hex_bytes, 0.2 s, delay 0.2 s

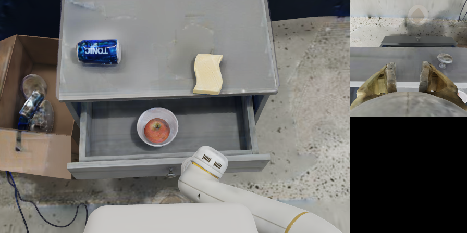R 62 1233 332, -1 96 28, -100 1 -5, 46. Camera 1083, 0 93 38, 100 0 0

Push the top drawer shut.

68F8008708007D67FFBE8
